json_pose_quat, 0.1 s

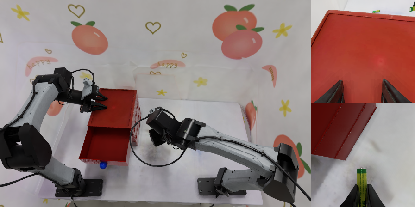R 190 -32 182, 39 38 -84, 46 -87 -18, 9. L 312 191 229, 9 -83 -55, -99 -10 0, 41. Camera -89 -44 866, 52 2 -85, -1 -100 -2
{"right": {"position": [0.190, -0.032, 0.182], "rotation": [0.148, -0.937, -0.206, -0.242], "gripper": 0.009}, "left": {"position": [0.312, 0.191, 0.229], "rotation": [0.316, 0.652, -0.591, 0.353], "gripper": 0.041}}

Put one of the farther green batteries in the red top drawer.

{"right": {"position": [0.163, 0.034, 0.249], "rotation": [0.224, -0.862, -0.392, -0.231], "gripper": 0.005}, "left": {"position": [0.314, 0.194, 0.224], "rotation": [0.315, 0.657, -0.593, 0.343], "gripper": 0.040}}
